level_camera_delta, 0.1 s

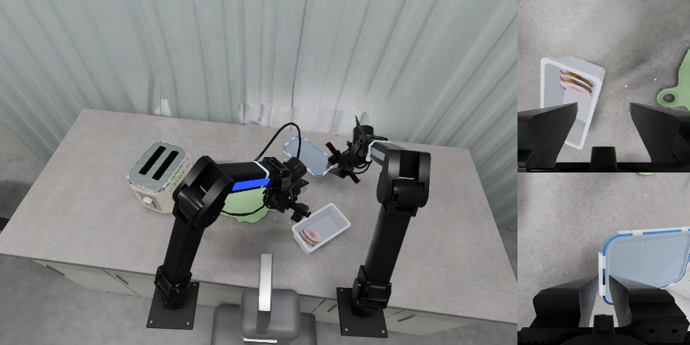R 273 865 614, -38 88 30, -63 -48 61, 13. L 119 860 424, 30 95 -7, -72 27 64, 60. Camera 984, 2 82 57, 100 -2 0

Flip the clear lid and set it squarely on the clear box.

R478503489502467505487 L474486516494479473496
